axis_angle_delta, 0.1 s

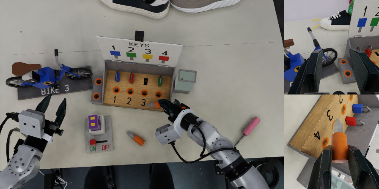R 306 -113 89, 60 56 -57, 38 43 82, 20. L 298 166 205, 93 -30 -20, -30 -95 0, 35. Camera 133 -46 835, 27 -1 -96, -3 -100 0

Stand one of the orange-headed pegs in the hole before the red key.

right position: 0.9 1.2 0.6; rotation: -0.64 -0.38 0.67 11.9; gripper: 0.0
left position: 0.0 0.0 0.0; rotation: 0.11 -0.54 0.83 0.1; gripper: 3.6
